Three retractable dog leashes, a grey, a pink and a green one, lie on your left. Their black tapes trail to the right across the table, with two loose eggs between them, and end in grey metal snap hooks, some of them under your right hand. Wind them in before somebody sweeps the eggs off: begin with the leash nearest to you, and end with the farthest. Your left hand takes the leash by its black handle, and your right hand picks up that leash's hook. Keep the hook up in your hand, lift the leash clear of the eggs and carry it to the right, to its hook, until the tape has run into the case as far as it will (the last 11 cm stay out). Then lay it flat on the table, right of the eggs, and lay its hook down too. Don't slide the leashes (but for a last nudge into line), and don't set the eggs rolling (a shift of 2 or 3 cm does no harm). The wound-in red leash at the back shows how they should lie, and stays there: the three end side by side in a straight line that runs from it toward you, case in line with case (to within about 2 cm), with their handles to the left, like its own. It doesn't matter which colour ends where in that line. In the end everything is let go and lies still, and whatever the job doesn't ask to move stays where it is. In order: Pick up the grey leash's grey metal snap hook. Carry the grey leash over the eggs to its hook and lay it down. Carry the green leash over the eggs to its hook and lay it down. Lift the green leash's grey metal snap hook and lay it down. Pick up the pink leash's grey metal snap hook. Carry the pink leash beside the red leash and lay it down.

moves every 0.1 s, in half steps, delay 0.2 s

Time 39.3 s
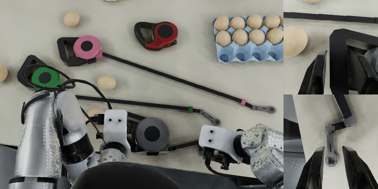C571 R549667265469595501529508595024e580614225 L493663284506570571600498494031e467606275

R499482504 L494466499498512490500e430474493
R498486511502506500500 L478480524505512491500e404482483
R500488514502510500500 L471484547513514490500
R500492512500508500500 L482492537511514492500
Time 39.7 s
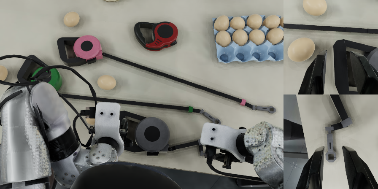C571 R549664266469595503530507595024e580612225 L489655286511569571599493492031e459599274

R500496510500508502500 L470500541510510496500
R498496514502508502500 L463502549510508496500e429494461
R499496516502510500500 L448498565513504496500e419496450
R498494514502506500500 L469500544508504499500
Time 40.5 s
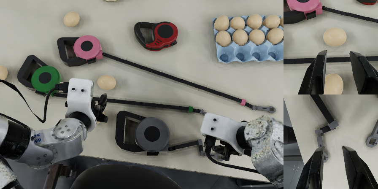C571 R549663270470595506538506592024e580613228 L478654301521560577598488482031e437595263

R503500520502512500500 L443494558499502506500
R504498522502512500500 L447486563499504506500
R503498518502508500500 L461486549
R505498517502508498500 L457480549503502504500
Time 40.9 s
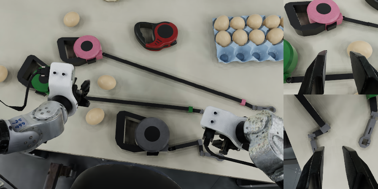C571 R549662274470595509545506589024e579614231 L465655311520562576598491482031e430596256

R505498519502508498500 L447480549503502506500
R502498524504510497500 L427486552499498508500
R503500518502508498500 L444488540499498506500
R503500518502508498500 L440488532499500504500
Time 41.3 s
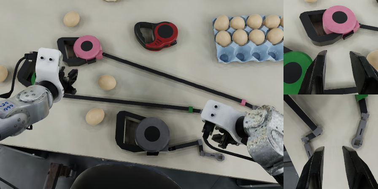C571 R549662277471595511549504587024e578615233 L457654318519563575598495479031e428597253

R506498521502510498500 L433490523498506502500
R504498524502510500500 L417490524499508504500
R504498526502510500500 L410496519497514505500
R504498524502508500500 L413498516497520505500e498520502
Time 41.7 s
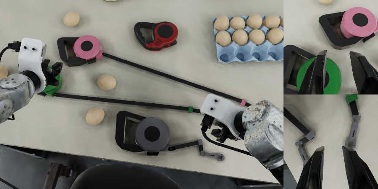C571 R549662280472595513553504585024e577615236 L446654322520566573597496476031e428597253

R504498522502506498500 L421502513497520505500e499526508
R505500515502506498500 L444488517502514502500
R503502518 L461484525508510501500
R502502522502504500500 L462498518506504501500
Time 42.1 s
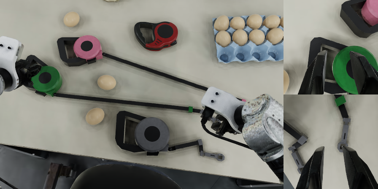C571 R550662284473595515557503582024e576616238 L434656323528570566593497465031e428600254

R502502524504504499500 L466504516506502501500
R501500518 L468500513
R503500516 L474500512
R501500516502502498500 L478502514506498499500
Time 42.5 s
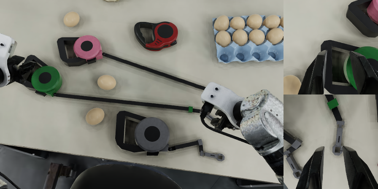C571 R550663286474595516559503581024e574616240 L430658325530570565592498460031e430604257

R501502516 L482502513
R500502514 L480502513506496499500
R502504514 L480500513506496499500
R500500510 L482496511504496499500e502522500
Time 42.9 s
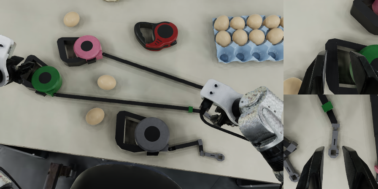C571 R550663288475595516560503580024e574617241 L429661326531569565591498459031e432607259

R499498508 L483488509506494499500e497514496
R501496506 L485484508506494501500
R499496506 L487484508506496499500
R499496506 L485490505
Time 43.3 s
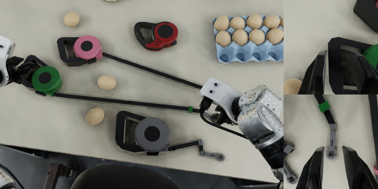C571 R550664289475596516560503580024e573617242 L429662327532568565591497459031e432610259

R499496506 L482490503502494502500
R499496504 L490494502
L496498501
L498496502
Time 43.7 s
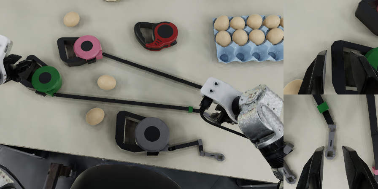C571 R550664290475595516560502580024e573617242 L427661327531568566592497461031e432610259

L498496502
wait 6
R492508501 L499506496490500504500
R487514504 L499512492481500507500
R488522502 L496524490481500509500
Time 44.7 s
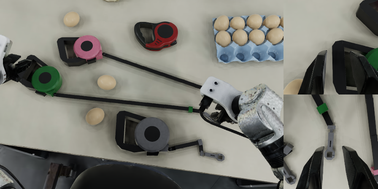C571 R550664290475595517559502580024e573617242 L427660327530568567592497461031e432610260

R498526500 L498534490487500506500
R502520498 L499526494492500503500
R502516500 L499524494
R502514498 L499522496
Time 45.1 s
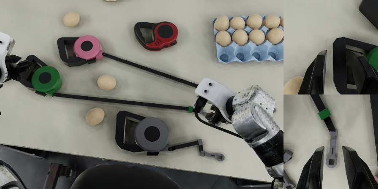C571 R548667290475595517559502580024e572619243 L427663327527574562592498462031e434611261

R502516498 L501524496
R502516498 L502522498
R502516498 L502520498
R502516498 L502518500
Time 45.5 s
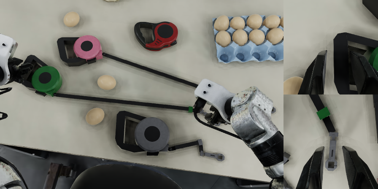C571 R548669291475595517559501580024e571620243 L426666326526575560592498462031e436613262

R502510498500502500489 L502510500502500500492
R500506498500502500489 L502506500500500500492
R500504498500502500493 L502504498500500498495
L502506498
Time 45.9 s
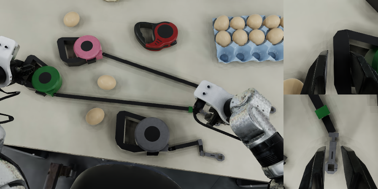C571 R548671290475595517560501580015e571621243 L427668326526575561592499462024e437615263

L502504498
L504506497
R500500498500500502486 L504506497498500500477
R500500498500500502486 L502504498498500500477
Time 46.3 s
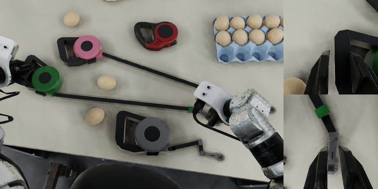C571 R548671290475595517560501580014e571621242 L427668327527575561592498462024e437615263

R500500498500500500492 L499504496498500500483
R500500500500500500492 L500504498498500500482
R502500500500500500492 L500504498498500500482
hold
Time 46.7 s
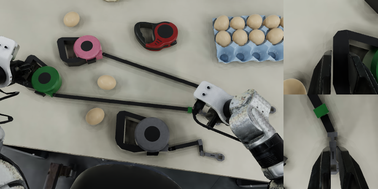C571 R548671290475595517560501580009e571621242 L427668327527575561592498462019e437615263

L500504498
hold
hold
hold
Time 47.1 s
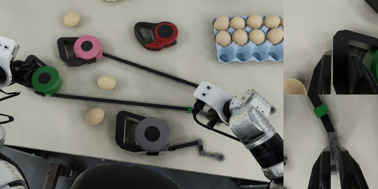C571 R548671290475595518560501580009e571621242 L427668327527575561592498462019e437615263

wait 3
R500488500500498500492 L500490498
R500474500500496500492 L500476498
R498448500500492500492 L504448497
R494432499498488500492 L505420505
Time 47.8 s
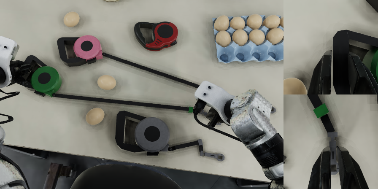C571 R549669291475595518560500580009e572620242 L427668325526576559593497463019e436613262

R495434497498488500492 L520418501504498499490
R495444495498488500492 L539434494502496500490
R495468497498488500492 L563460486502492500490
R496484499498488500492 L581478487504490497490
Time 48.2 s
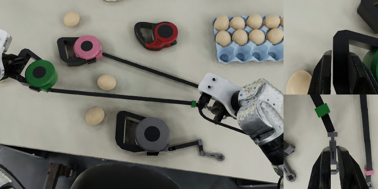C571 R549658291474595517555500584009e573614243 L428656325523576561594498466019e431604258

R496498501498488500492 L597484488505488495490
R500498502500490500492 L602478494507488493490
R501498506502492500492 L590474495509490494490
R501498506502492500492 L588474496509488494490e495506495
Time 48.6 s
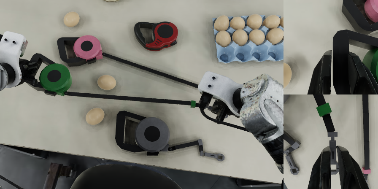C571 R548656290472595513549502587009e573612244 L440656320517578560596500473019e428599254

R501498506502492498492 L590472495511486494490e498512500
R499496506502490498492 L601466500513486492490
R501496504502494498492 L579458510515494490490
R501498504502494500492 L577448514516494489490
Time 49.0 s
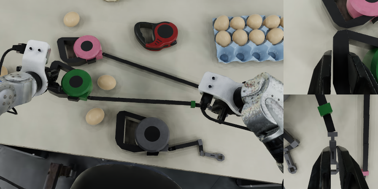C571 R548656291472595512545502589009e573612244 L452659316509580560598502482019e428603254

R499498504500494500492e500486502 L578436520521490493490
R501498504500492500492e501484504 L598450504517488491490
L560436519521488493490
R498502500500494500492 L549440516520486497490
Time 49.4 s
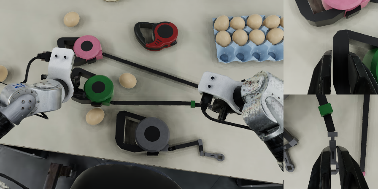C571 R548656291472595512541501591009e573611244 L467661312509581559599499486019e431616256

R499498504502494500492 L552456506516484499490
R501498504502494500492 L582468493511488494490
R501496506500492500492 L566466495512484498490
R501496504500492500492 L576468496512486496490
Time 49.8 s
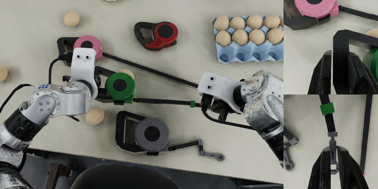C571 R548656291471595510538502592009e573610244 L476658311505578562600500492019e440629259

R501498504502492500492 L557470499512488496490
R499500504502490500492 L554478497510492496490
R501502504502490498492e499488504 L550478498510492496490
R500510502500488498492e499490504 L558492493509496494490
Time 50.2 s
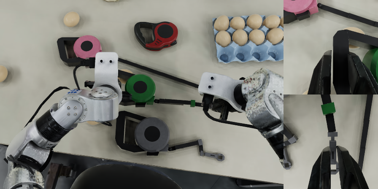C571 R548656291470595509533501594009e573609244 L488656309499577563600501500019e450633262

R498516498498488500492 L553508489505498493490
R496530499498486502492 L538522496505500493490
R496538501500488502492 L520522509509498494490
R496528503500490500492 L508510513509498494490
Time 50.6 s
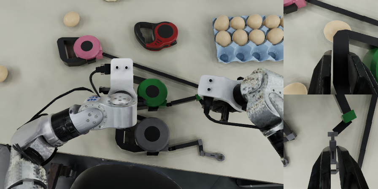C571 R548658291470595507527502596009e573609245 L496660306499578563600502500019e453631265

R499526504502494500492 L510506511509500492490
R499528504502494500492 L510504513509500492490e506520487
R498530502 L510508511509500492490e508522485
R499518504 L510492515511500492490
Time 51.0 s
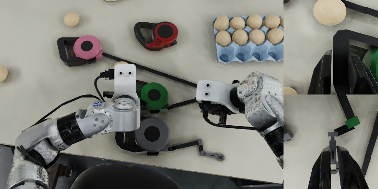C571 R548663291469595505522502597009e573611245 L495666306497577563600503501019e454633263

R498514502 L506492513509500494490
R498516502 L506494509505498495490
R498518502 L503498508505498495490
R498516502 L503500506
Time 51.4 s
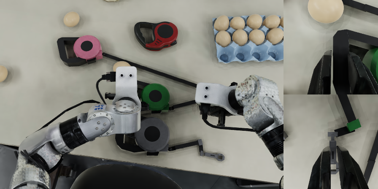C571 R548667291469595505522502598009e572613245 L497668307500576565600500500019e454636262

R498516502 L501498504
R498516502 L501498504
R496512503 L500496502
R498506500 L500496502e505510493
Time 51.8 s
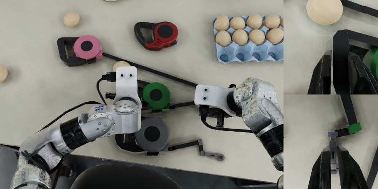C571 R548670291469595505522502598009e572614245 L497668307500575566600499501019e455637261

L500496502e505510493
L498496502
L500496502
L500496502
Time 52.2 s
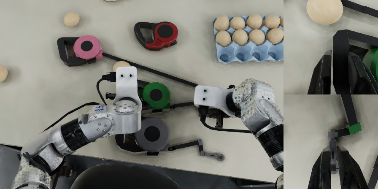C571 R548671291469595505522502598009e571615245 L497668307500575566600499501019e455637261

L500496502
L500496502
L500496502
R498500502500500500517 L500496502502500498514
R498500502500500500517 L500496502502500498512
R500500502500500500513 L500494502502500498509
L507482507505500495500
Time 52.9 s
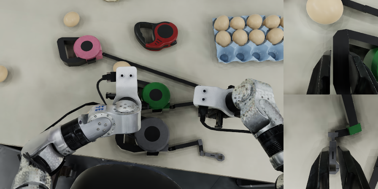C571 R548671291469595505521502598023e571615245 L496670307499576565600501500029e455638260

L507482507505500495500
L505486507506498497500
L503490506
R500488500 L501478504
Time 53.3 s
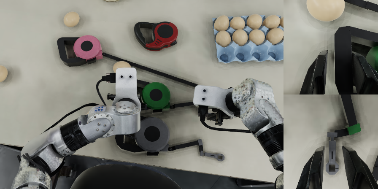C571 R548671291469595505521501598024e571615245 L497669307500575566600499500029e455638260

R498476500 L500466502
R500466498 L500454500
R504464497 L500448498
R529468501502502498500 L495456507494502499500
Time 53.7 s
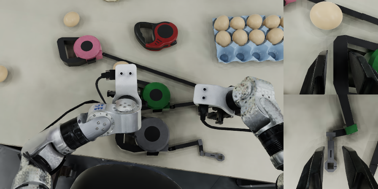C571 R548668292471595506521501598024e572613245 L497663308500574568600499502029e455636262

R552474506505504495500 L494466513492502499500
R575480510509504490500 L487482522488502500520
R583484513511506490500 L487492531486500500520
R583486513509504490500 L485498533484500501511
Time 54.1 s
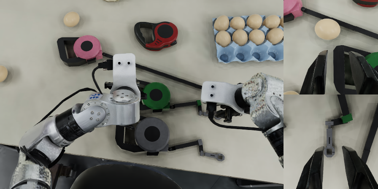C571 R555664292473596508522498598024e573611244 L496655311500575566600499501037e456632265

R583488513509504490500 L487504532484502501510
R581492509509504490500 L486508529484502501509
R574492508509506490500 L490508524488500500505
R554492505505504493500 L496506515489500498500e517502503
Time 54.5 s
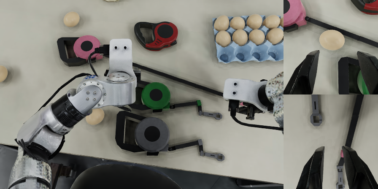C571 R569662294479597513523492597024e574610242 L494655317500579561600500500057e457628268

R545496505505504495500 L496508515491500497507e519502503
R537498504503504495500 L491506520492500499507
R533500503 L483510521492500503500
R529500503502502498500 L492506515494502501500
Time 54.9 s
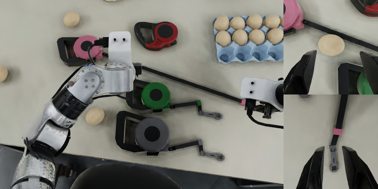C571 R577662295483597516525488596024e574609243 L493656320501583556600499501063e459627269

R522500500 L494506511e516502501
R518504501502502498500 L493504509496500501500e520506501
R516506499 L493504509
R516508501502502498500 L489506510
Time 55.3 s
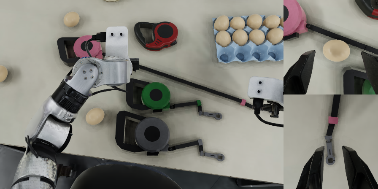C571 R581662296485597518525486596024e573610244 L493656322503584554600498499064e461626270

R518508501 L495506509496500503500
R514506500 L499502506
R510502498
R506500499
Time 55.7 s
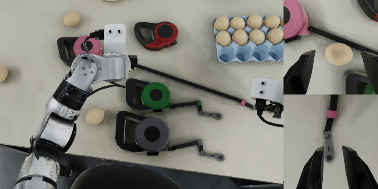C571 R583663296486597518526486596024e572610245 L491657324501585553600499501064e462626270

hold
hold
hold
hold
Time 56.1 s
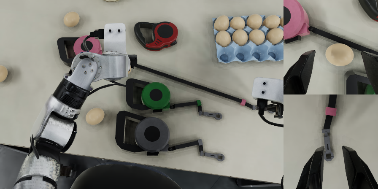C571 R584663296486597519526485595024e572611246 L491657324500585552600499501064e463625270

hold
hold
hold
hold
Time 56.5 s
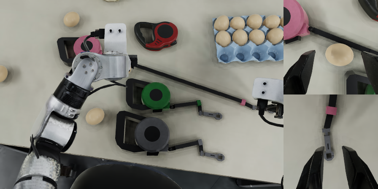C571 R584663296486597518526486596024e572611246 L491657324500585552600500500064e463625270

L506510497500502500500
L512518496
L510530496
L502536498
L496536499
L496530499
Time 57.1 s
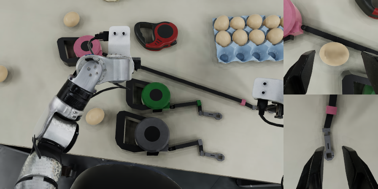C571 R584663296486597518526486596024e572611246 L494660323502585552600499498064e464626270

L496526499
L496524499
L496522499
L496520499
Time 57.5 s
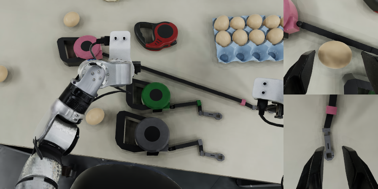C571 R584663296486597518526486595024e572611246 L493665323502585553600499498064e463628269

L496520499
L496520499
L496514499498500500495
L496510499498500500495
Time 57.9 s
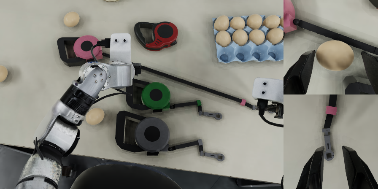C571 R584663296486597518526486595024e572611246 L494667323502585553600499499064e464629269

L496508499498500502495e506508497
L494504499
L494502499
L490504500
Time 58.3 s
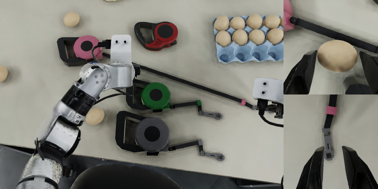C571 R584663296486597518526486595024e572611246 L495668323503585552600499497058e464629269

L496504499
hold
L500500500500500500495
L500500500500500500495
